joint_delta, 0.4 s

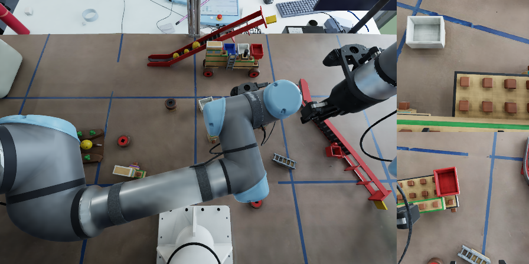R joints 45 -80 134 -108 118 49, 367 -349 259, 1 0 -100, 10 -99 0, 52. L joints -20 -163 -62 -89 -92 -91, 409 -169 104, 19 5 -98, 23 -97 0, 78. Camera 184 -5 699, 32 -2 -95, -3 -100 1

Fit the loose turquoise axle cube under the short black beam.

R500500500500500500499 L494498517485497505459
